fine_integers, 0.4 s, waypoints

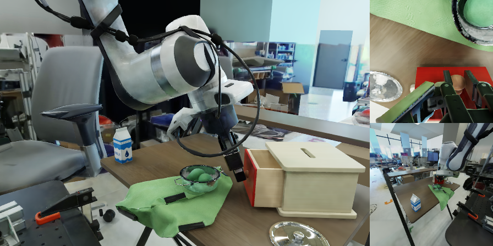R 647 12 58, 28 -23 -93, 63 78 0, 24. Camera 254 -325 309, 56 78 -26, 81 -58 0
64660,1192,5765,9226,26266,-1774,2379

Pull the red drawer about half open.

64402,1392,5648,9230,26190,-1748,3
